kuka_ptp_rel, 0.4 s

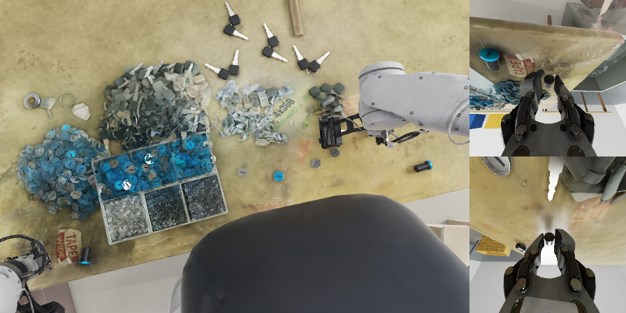R joints -148 44 126 -109 -15 -22 65, 345 -322 27, -4 -28 -96, 100 -10 -1, 19. L joints 103 40 -46 -132 143 -10 -6, 205 449 33, 25 5 -97, -17 99 1, 19. Camera 187 30 920, 17 -3 -99, -18 -98 0

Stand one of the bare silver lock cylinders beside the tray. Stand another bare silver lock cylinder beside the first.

R: PTP_REL {A1 3.78, A2 -6.92, A3 0.02, A4 -3.77, A5 -1.08, A6 -3.37, A7 -3.54}
R: GRIP(0.0)
L: PTP_REL {A1 -2.29, A2 2.18, A3 -12.12, A4 -4.04, A5 -15.08, A6 -8.26, A7 12.02}
L: GRIP(0.0)
